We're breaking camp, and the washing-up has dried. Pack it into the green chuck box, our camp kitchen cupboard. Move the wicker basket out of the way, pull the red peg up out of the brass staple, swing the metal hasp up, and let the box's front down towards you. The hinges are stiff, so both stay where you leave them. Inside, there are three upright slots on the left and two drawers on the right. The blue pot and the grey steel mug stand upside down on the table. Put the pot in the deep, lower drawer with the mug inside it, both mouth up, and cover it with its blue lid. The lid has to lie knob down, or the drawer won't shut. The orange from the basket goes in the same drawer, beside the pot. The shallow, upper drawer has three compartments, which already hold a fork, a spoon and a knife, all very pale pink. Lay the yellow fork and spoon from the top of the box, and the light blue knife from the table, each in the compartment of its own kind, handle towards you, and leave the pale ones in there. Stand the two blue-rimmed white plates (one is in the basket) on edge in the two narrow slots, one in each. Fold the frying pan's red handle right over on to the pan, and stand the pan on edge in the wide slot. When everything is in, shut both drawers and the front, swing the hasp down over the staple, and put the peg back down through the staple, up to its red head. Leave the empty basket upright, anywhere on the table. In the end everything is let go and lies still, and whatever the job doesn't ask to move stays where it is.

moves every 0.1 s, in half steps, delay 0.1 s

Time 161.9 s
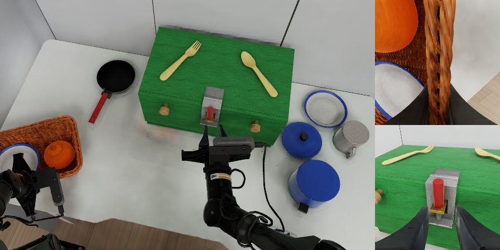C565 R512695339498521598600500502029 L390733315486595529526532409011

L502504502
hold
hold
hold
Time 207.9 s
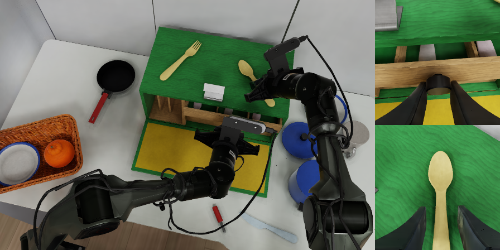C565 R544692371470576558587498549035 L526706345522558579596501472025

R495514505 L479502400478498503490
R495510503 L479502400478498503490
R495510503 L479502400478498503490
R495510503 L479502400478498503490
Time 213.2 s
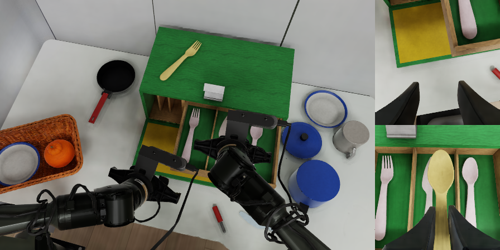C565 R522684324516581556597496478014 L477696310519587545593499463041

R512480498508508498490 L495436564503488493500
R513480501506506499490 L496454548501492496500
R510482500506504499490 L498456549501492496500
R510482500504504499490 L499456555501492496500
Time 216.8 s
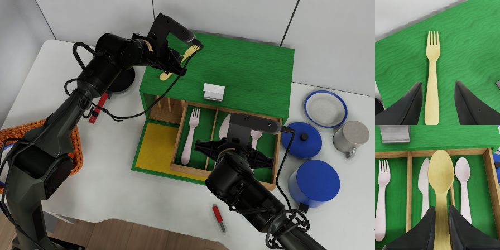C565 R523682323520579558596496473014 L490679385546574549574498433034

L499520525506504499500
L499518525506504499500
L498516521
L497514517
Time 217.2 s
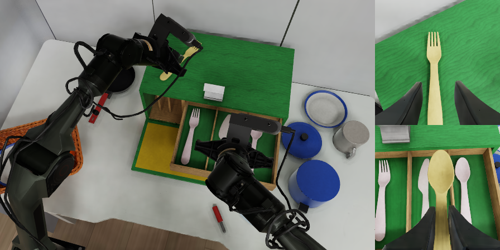C565 R523682323520579558596496473014 L490680387547574548572499431034

L497512515
L497510513
L497510513
L497510513
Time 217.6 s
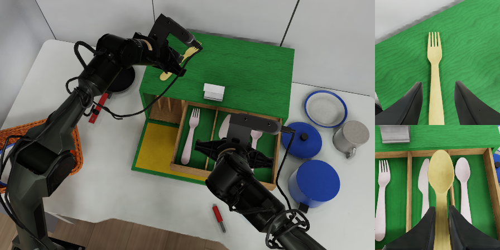C565 R523682323520579558596496473014 L490681387548573548572499430034

L498510511
L497508507
L499504504
hold
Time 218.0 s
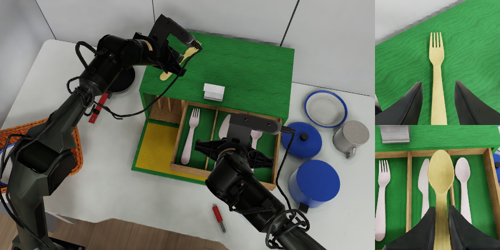C565 R523682323520579558596496473014 L490682389548573549572500430034

hold
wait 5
R529510500 L506516507
R557518498502500498490 L511536514500496500500
R577528498501500496490 L514548518
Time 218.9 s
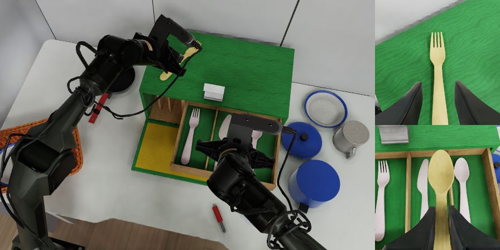C565 R526682323520579558596496473014 L490683389548573549572500431034

R584534499501500494490 L515554515
R576534500500498492490 L515550513
R568534502498496492490 L517546511
R548534504496496493490 L513530505
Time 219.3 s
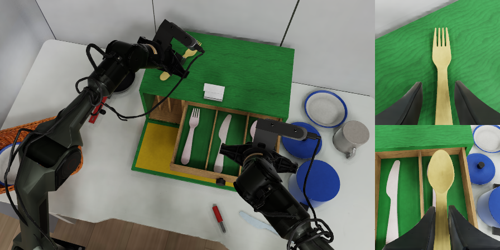C565 R539686322523579557595494470014 L492691393547573550573500432034

R532538506494494493490 L510516498
R514540507492494493490 L509506494
R506544509491496494490 L507502492
R501548512491496494490 L507502492
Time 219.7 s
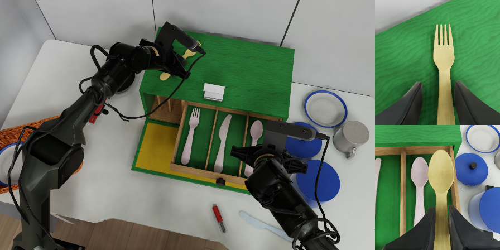C565 R545690323525579556595490471014 L492694394547573550574500432034

R501550516490496492490 L507502492
R504548520492496491490 L507502494500502500472
R505544523494496489490 L504500497500500500472
R504532518496496493490 L502498498500500500485
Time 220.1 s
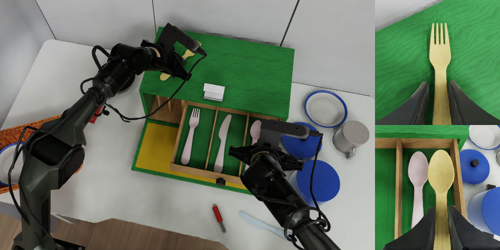C565 R545696325527581552595485473014 L493694393547573550573500432017

R503532516500498492490 L500498500500500500493
R503530514505498493490 L498498500500500500493
R504534511504498491490 L498498500500500500493
R502534508507498492490
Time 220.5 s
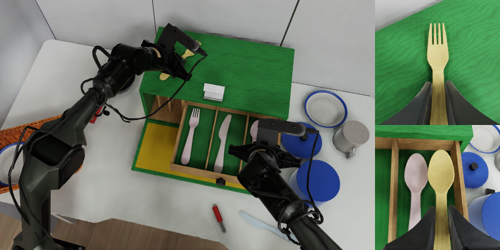C565 R546700328531579553594482473014 L493694393547573550573500432014

R499532504507498492490
R495530503507496494490
R493530504507496494490
R495526503505496495490
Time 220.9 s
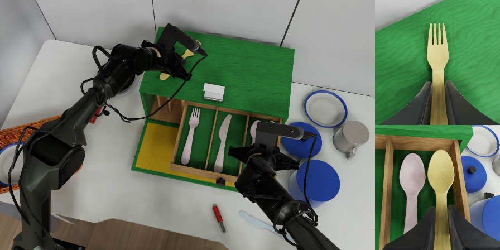C565 R547703329534575557594480471014 L493694393547573550573500432014

R494522501
R494518499
R493516497
R495516497
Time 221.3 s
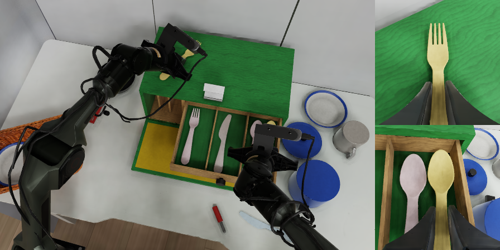C565 R547704329535573559593479471014 L493694393547573550573500432014

R495516497
R498514498
R498508498
R498504500
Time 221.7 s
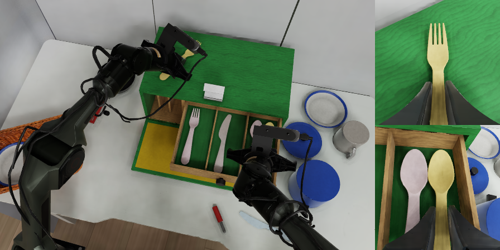C565 R546706329534573559594478472014 L493694393547573550573500432014

hold
hold
hold
hold
R500500500500500500514 L501474494500498500490
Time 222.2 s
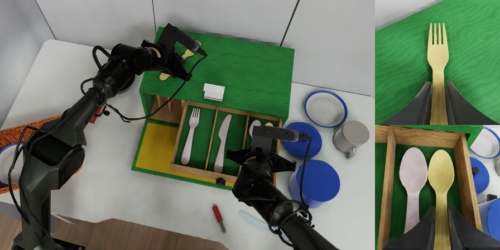C565 R546706329534573559594478472014 L493694393547573550573500432014

R500500500500500500509 L501450485498496502490
R500500500500500500505 L500438463496486503490
L503440438497478505490
L507460445496482503490
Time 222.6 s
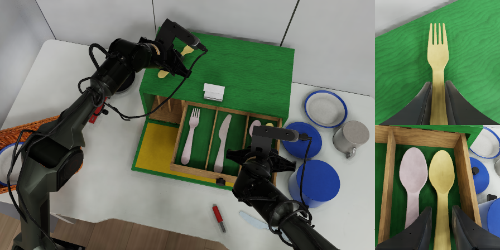C565 R546706329534573559594478472022 L492687390544574551576500435014

R500482498 L507484437496480503490
R499464496 L503502428495476505490
R499454496 L502506424495476505490
R507444494 L508500421499476504490
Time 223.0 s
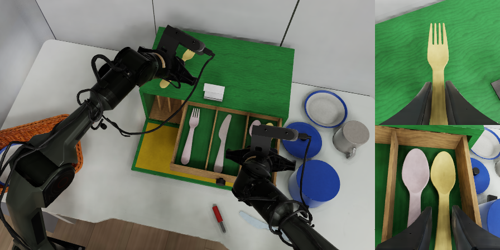C565 R545704329534574559594478473022 L493683379536576554583500444014

R516440490498502500500 L507500419501474504490
R518446490496502501500 L505504427501476504490
R534452485490500500500 L503510426502476502490
R549458480485498499500 L500516422502476502490
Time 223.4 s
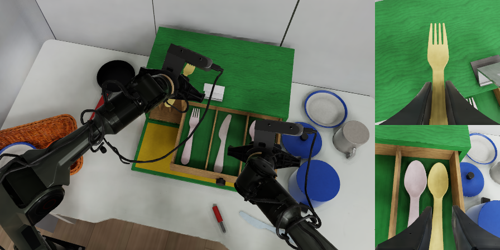C565 R546697328533574558594478475022 L494682366527576558590502456014

R550462477484496499500 L499518427502478502490
R554472466482492502500 L499524427506480501490
R556480457482488502500 L498530425508480500490
R554486456482486502500 L497530429508482498490
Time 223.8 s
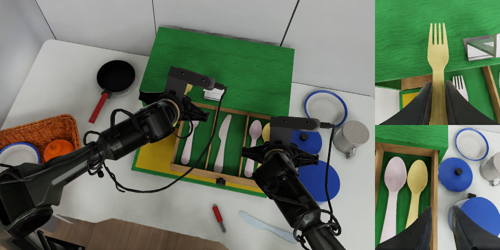C565 R554692324532579552595475480022 L494684354520575563594503467013

R548506445480482502507 L510528439511484496490
R543526434478480503507 L521524446517486494490
R537534433480478502500 L527520453519488494490
R526542437482478504500 L543512460523492491490
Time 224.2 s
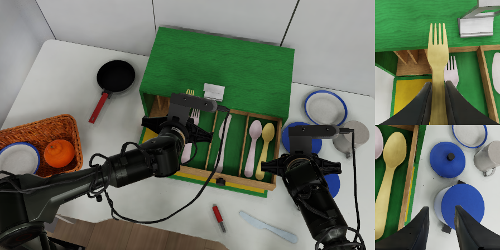C565 R563694315527585545596473492028 L495688343517571569597502475013

R516548441484476503500 L557508468524494489490
R514556442484476503500 L567508470526496488490
R511562447483472506500 L547508480519496494490
R508566451483470506500 L525506491512498498490
